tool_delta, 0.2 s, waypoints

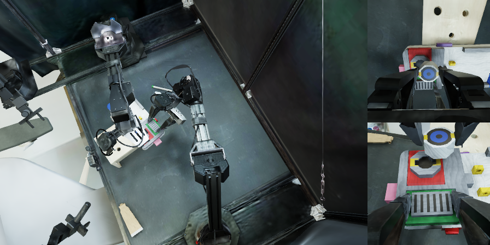R -112 863 258, -65 46 -60, -67 1 74, 43. L -164 832 226, -1 100 4, -66 -4 75, 32. Camera 1037, 0 95 30, 100 0 0

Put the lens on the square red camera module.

R498500499499500500457 L498490493502502500468
